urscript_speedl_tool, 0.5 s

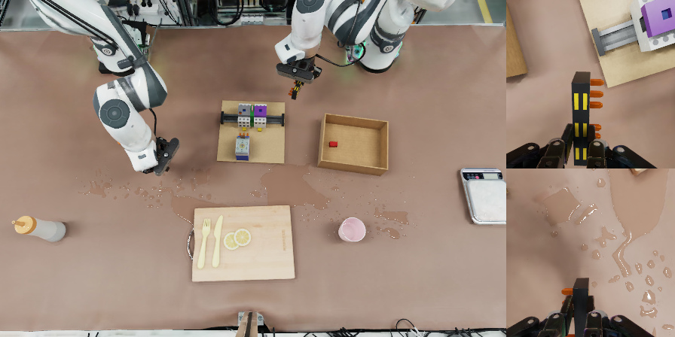R -331 969 368, 0 100 2, -42 2 -91, 16. L 159 917 667, 8 100 5, -92 5 38, 17. Camera 1056, -1 94 34, 100 1 0

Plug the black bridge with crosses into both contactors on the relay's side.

speedl(in_tool([0.000, 0.000, 0.000, 0.00, 0.00, 0.00]), a=5) # right
rq_move(255) # right
speedl(in_tool([0.031, 0.092, -0.013, -0.18, 0.00, -1.06]), a=5) # left
rq_move(255) # left
